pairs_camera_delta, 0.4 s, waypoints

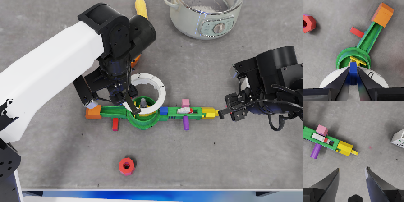R 207 7 614, -17 7 98, 93 -31 18, 34. L -72 -5 614, -2 46 89, -48 -78 40, 9. Camera 706, 2 -46 -89

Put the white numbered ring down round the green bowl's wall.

R: position x=+0 y=+0 z=+0 grip=-1 | L: position x=+0 y=+18 z=+37 rotation rx=+0.2 ry=+0.1 rz=-0.1 grip=-9
